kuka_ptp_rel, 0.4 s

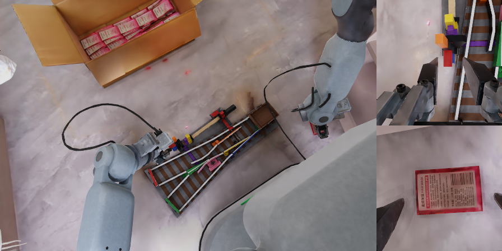R joints 7 65 -140 99 -81 24 -31, 103 -396 28, -15 -39 -91, -92 38 -1, 100. L joints 56 -36 8 -99 2 19 54, 330 165 150, 5 -48 -87, -100 -6 -2, 28. Camera 151 199 1089, 21 -14 -97, -55 -84 0

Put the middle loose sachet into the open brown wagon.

R: PTP_REL {A1 -1.63, A2 0.87, A3 -0.27, A4 -2.17, A5 0.17, A6 -0.84, A7 0.75}
R: GRIP(101.2)
L: GRIP(28.2)
